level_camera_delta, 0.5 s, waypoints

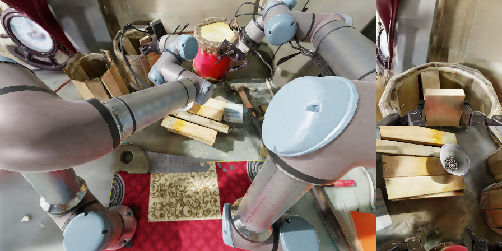R 153 536 576, -49 87 -2, -76 -42 49, 58. L -194 481 667, -63 43 65, 72 0 69, 55. Camera 764, -1 89 45, 100 1 0

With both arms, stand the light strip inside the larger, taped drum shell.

R646612462520430451500 L500503500500500501460
